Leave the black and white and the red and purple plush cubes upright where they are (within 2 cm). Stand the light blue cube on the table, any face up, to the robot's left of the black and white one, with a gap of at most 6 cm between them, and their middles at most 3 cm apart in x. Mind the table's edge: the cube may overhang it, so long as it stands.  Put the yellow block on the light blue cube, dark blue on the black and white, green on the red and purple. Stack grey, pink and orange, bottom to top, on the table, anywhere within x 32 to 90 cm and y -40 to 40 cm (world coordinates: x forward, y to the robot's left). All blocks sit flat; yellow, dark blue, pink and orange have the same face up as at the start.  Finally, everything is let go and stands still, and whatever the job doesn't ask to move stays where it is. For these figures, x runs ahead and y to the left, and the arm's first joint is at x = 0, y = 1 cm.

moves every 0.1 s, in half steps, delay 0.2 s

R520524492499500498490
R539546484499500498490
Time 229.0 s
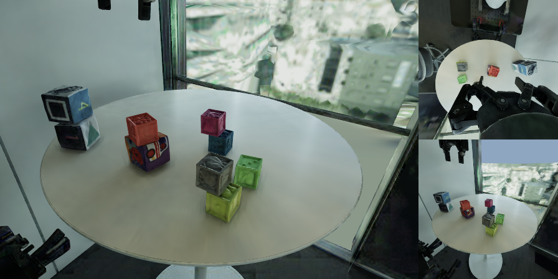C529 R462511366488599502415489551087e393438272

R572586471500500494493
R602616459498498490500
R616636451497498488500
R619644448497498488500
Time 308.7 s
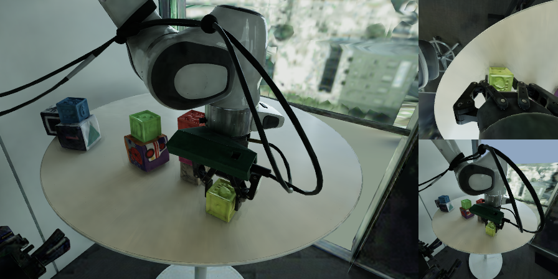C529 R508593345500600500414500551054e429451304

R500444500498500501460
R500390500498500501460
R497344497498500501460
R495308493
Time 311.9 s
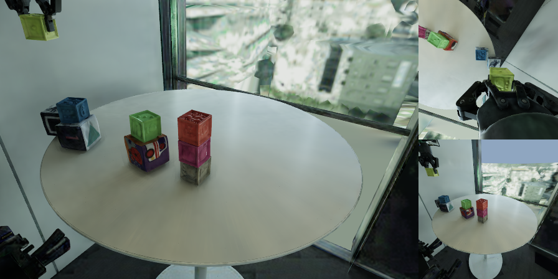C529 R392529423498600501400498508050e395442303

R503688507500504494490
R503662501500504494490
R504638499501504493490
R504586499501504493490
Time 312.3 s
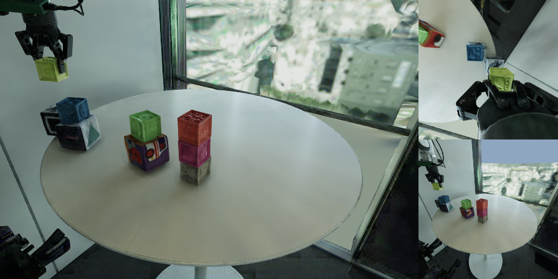C529 R391558425498600499400498508050e398447314

R506542500501504493490
R506512500501502493490
R508496499503502492490
R508496499503502492490
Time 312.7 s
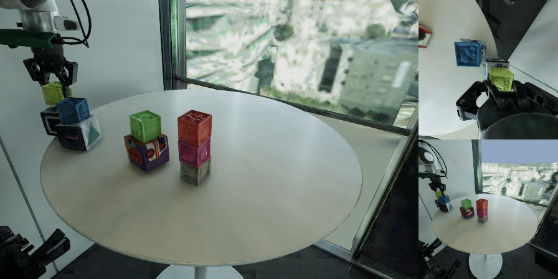C529 R390569425497600499400497508050e399450319

R508496499501502493490
R507496495501502493490
R507496495
R504496494
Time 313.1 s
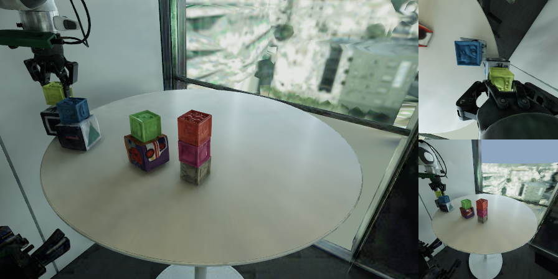C529 R391569426499600500400499509050e399450319

R504498494
R502500495
hold
hold
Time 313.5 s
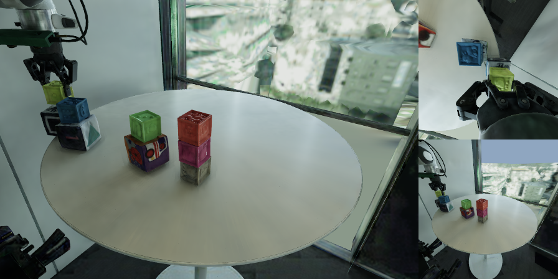C529 R392568425501600500400501509050e398449318

hold
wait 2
R499516496500506500490
R499532492500510500490
R499532492498508501490
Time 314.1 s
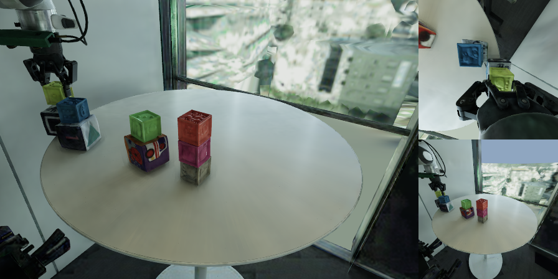C529 R392568425501600500400501510050e398449318

R498524494
R499514503
R499510507
R499508507
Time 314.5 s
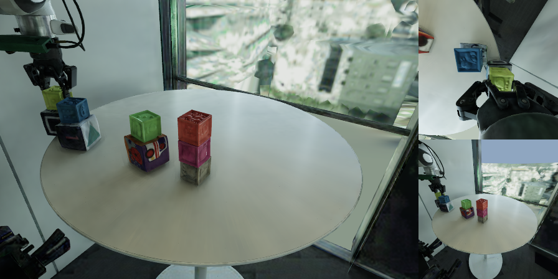C529 R392571423501600500401501513050e398449318

R499508507
R497508508
R497506508
R499504507
R499500507
R501498508
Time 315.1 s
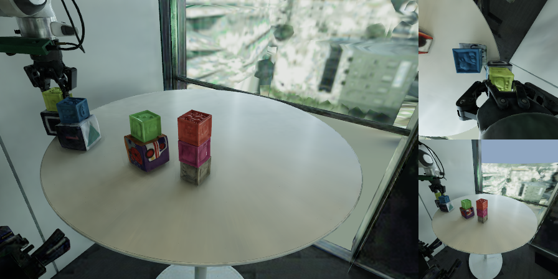C529 R391572423501600499401501513050e398450318

R500498506
hold
hold
hold
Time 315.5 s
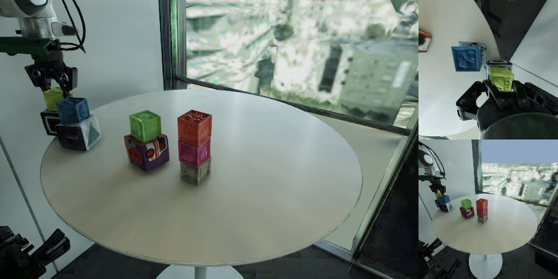C529 R391572424501600500401501513050e398450319

hold
R500498496
R500498496
R500498496
R500498496
R500498496
R500498496
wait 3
R499498498500500500538
R500498500502500499538
R500498500502500499538
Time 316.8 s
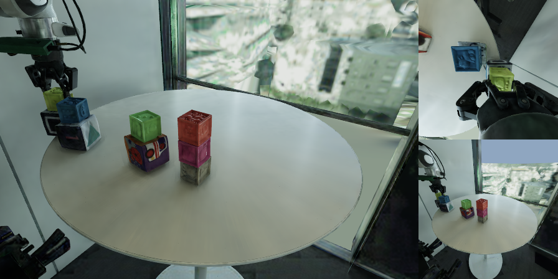C529 R391572424501600499401501513050e398450319

R500496500502500499530
R502470499502500499520
R502444499500500500511
R501402487
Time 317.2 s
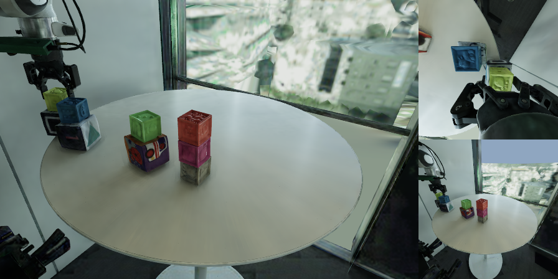C529 R391572424501600500401501513086e398449318

R500370474
R495370461
R491382452
R491426461500498506500
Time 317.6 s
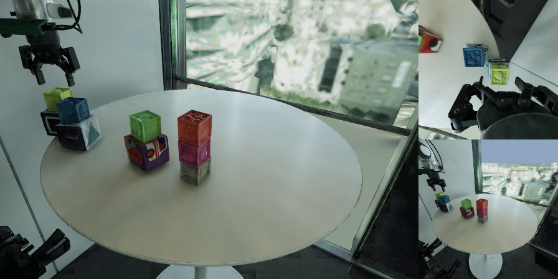C529 R393556423503600499401503514087e396446312

R491468471500498506500
R492500480499498507500
R491516484499498507500
R493518488499498507500
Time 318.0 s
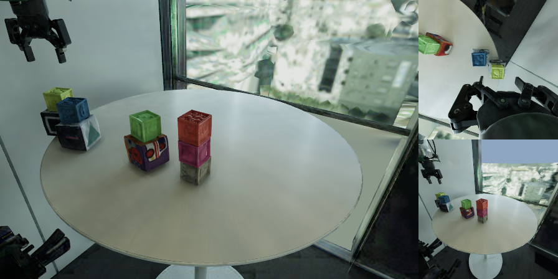C529 R393545419504600500401504515087e394443304

R492514490499498507500
R494508496500498506500
R497504499
hold
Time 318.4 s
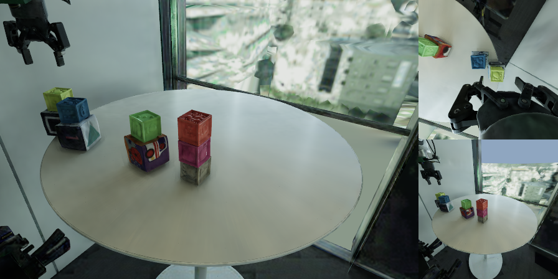C529 R392547417501600499401502514087e395442304

R500500504
R497498503
hold
hold
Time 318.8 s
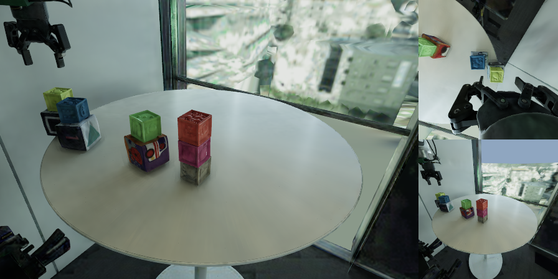C529 R392547417500600499401500514087e395442304

hold
hold
hold
hold
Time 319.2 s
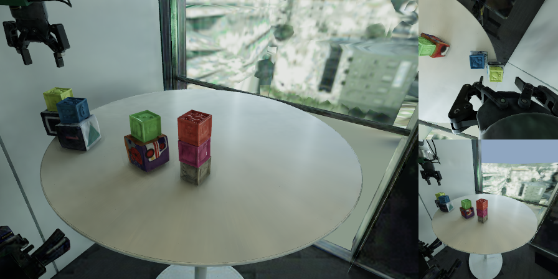C529 R391547418500600500401500513087e395442304

hold
hold
hold
hold
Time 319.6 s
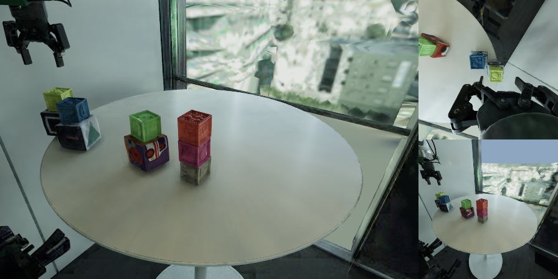C529 R391547417500600500401500513087e395442304

hold
hold
hold
hold
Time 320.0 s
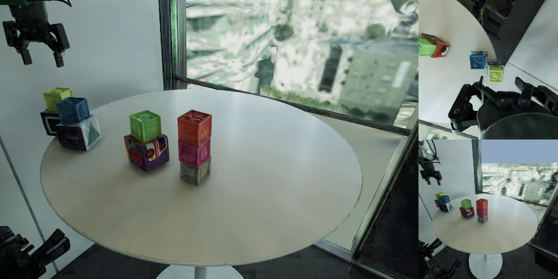C529 R391547417500600500401500513087e395442304

hold
hold
hold
hold
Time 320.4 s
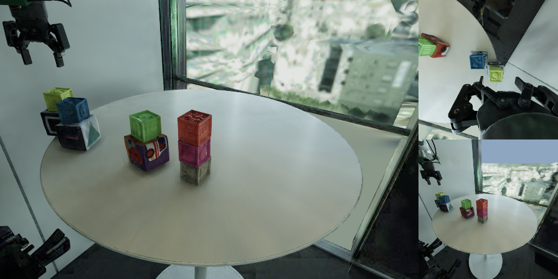C529 R391547417500600500401500513087e395442304

done
